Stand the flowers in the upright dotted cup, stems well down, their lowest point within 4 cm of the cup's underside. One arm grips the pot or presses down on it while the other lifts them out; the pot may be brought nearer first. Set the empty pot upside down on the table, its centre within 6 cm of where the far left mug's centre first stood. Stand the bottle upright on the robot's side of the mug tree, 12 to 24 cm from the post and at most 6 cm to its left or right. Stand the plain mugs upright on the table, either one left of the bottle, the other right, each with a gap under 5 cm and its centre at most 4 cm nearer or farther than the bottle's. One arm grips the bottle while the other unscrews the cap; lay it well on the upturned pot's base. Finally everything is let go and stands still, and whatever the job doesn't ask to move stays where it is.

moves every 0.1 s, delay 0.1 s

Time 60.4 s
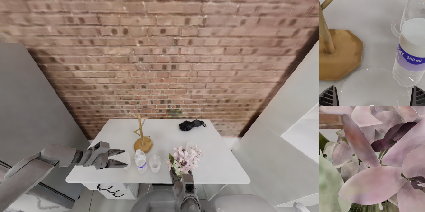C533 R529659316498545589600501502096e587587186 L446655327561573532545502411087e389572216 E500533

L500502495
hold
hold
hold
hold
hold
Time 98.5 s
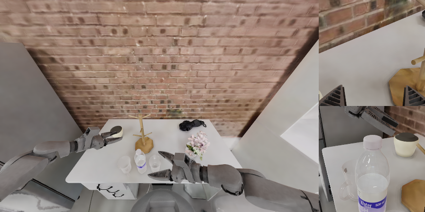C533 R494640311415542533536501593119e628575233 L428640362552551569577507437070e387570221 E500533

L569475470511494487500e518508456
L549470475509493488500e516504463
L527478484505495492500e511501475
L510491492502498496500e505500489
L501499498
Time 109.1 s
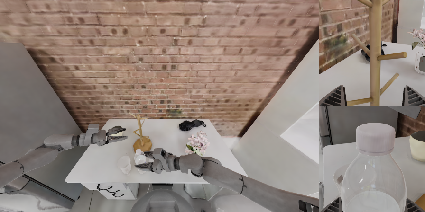C533 R469653321412542524527501596070e606600246 L441628358585530543545503411068e383560253 E500533

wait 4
L501500499e499498498
L501499497e499498496
L502498494499500500500e498497492
L502498490498500501500e497496488
L504500485497501502500e496494484
L505501480496502502500e496493483
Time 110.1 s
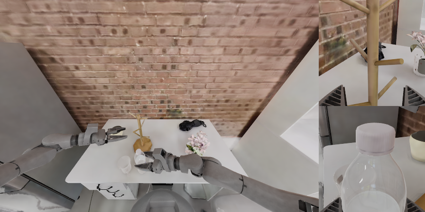C533 R469653321412542524527501596070e606600246 L442625356585531543544503410068e382558249 E500533

L506500478496502502500e496492481
L506499475496502503500e496489479
L507500473496503504500e496487478
L508502470495504506500e496485479
L508500471496504506500e496482479
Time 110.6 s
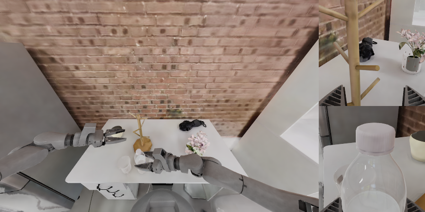C533 R469653321412542524527501596070e606600246 L444620348585536539541502409068e380554241 E500533

L510500469495504507500e497480480
L511500469495505508500e497478482
L512502467495506508500e498478484
L512502469495506509500e498478487
L512502470496506509500e499477488
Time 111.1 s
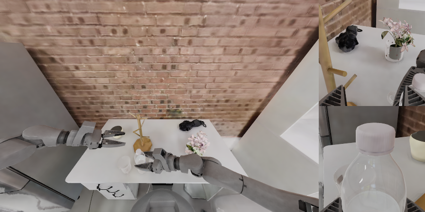C533 R469653321412542524527501596070e606600246 L449616336582548531534503406068e379543232 E500533

L513503471496506509500e499477491
L512504472496506509500e500478493
L512504474496506508500e500480495
L511504477497505507500e500483497
L509504481498505507500e500485498
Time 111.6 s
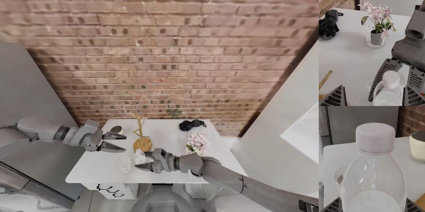C533 R469653321412542524527501596070e606600246 L455613326576561521524503403068e379533229 E500533

L507505483498504506500e500488499
L506504488498503504500e500491500
L504504492e500495501
L502502496e500497500
L500502499
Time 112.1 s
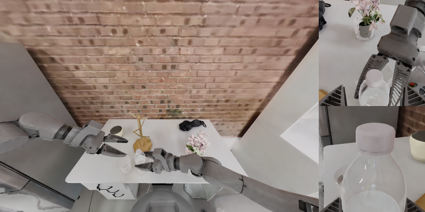C533 R469653321412542524527501596070e606600246 L458614320573566515519502402068e379529228 E500533

hold
hold
hold
L511509504e500503505
L534525509501498500500e501509518
L550535511501497500500e502511527
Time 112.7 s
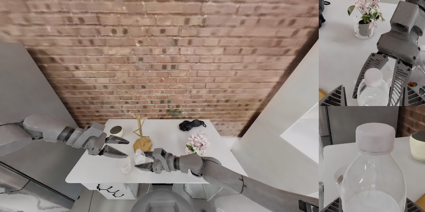C533 R469653321412542524527501596070e606600246 L461618321573567516520501402068e379529230 E500533

L541528506501498501500e502508524
L520509505e501503512
L506499502
L501498501
hold
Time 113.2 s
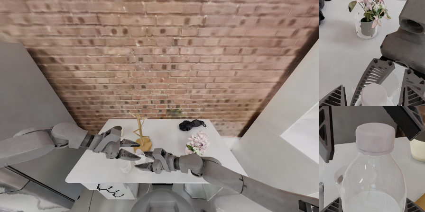C533 R469653321412542524527501596070e606600246 L473627323572567518523503403068e379532237 E500533

hold
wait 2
L501499500500500499460
L501499500500500499460
L500499501500500500460
L500500500500500500469
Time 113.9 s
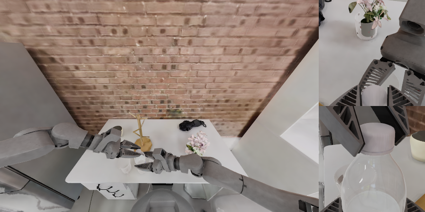C533 R469653321412542524527501596070e606600246 L473627323572567519523502403030e379532237 E500533

L500500500500500500470
L500499500500500500470
R500500500500504500490 L500499501500495500490
R500500501500508500490 L500499501500490500490
R500501499500509500490 L500500500500487500490
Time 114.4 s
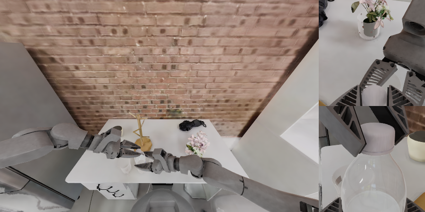C533 R469653321413542527530501595069e606600245 L473627324571567522527503404030e379533235 E500533

R500501498500509500490 L500500499500487500490
R500501498500509500490 L499500499500487499490e500511471
R500501498499509500490 L499500499500486499490e501512471
R500500499499509500490 L499498501500486500490
R500500499500509499490 L499499500500487500490
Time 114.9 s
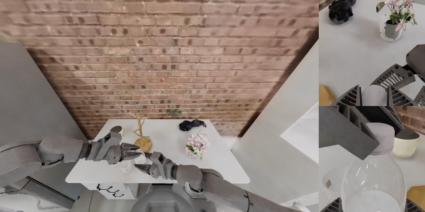C533 R469652322419541542547501588069e603602236 L473627325563567539551503414030e379537221 E500533

R500501498500510499490 L499501499500487500490
R500502497500510500490 L499502499499487500490
R499502497499509500490 L499501498499487500490
R499501497499509500490 L499501499500487500490
R499501497500509500490 L499501499500487500490
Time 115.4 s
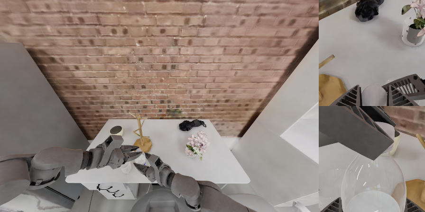C533 R469652322427542554560501580069e598603228 L473627325554567551567503426030e381539214 E500533

R499501497500509500490 L499500499500487500490
R499501497499509500490 L499500499500487500490
R498500498499509500490 L499499499500487500490
R498500498500509500490 L499498500500488500490
R499500498500509500490 L499498500500488500490
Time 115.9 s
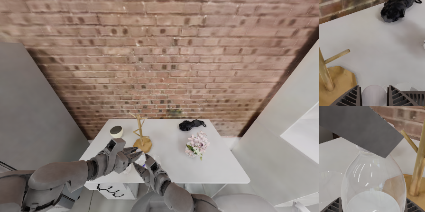C533 R469653322437542566572501569069e592605221 L472627325541566562582502444030e382542210 E500533

R499500498500506501490 L500497500500493501490
R498500498 L500496500
R498500498 L500497500
R499500498 L499497500
R499500498 L499497500e498493503
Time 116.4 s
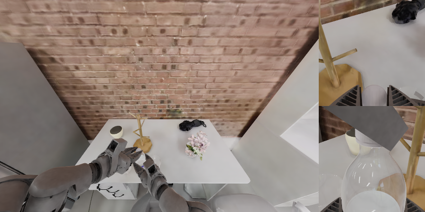C533 R469653322442541570577501564069e588605217 L472625326535567566587503450030e382544210 E500533

R499500498 Le498493503
R499500498
R499500498
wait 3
L500493500
L500486500
